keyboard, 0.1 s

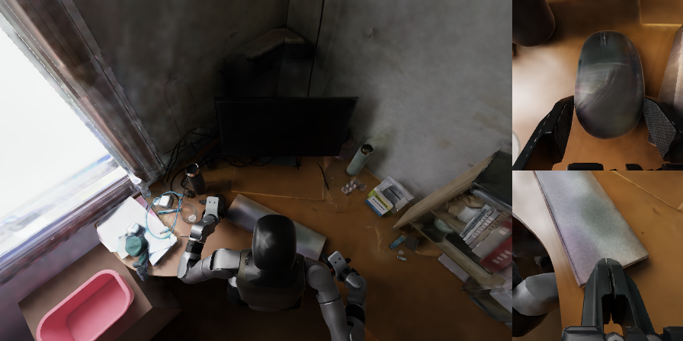R 276 1071 198, -46 57 68, 80 -7 60, 0. L -154 1140 413, 8 75 65, 100 -2 -10, 63. Camera 1164, 1 88 47, 100 -2 0

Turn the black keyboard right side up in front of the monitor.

R> d1 f9 w1 L> x12
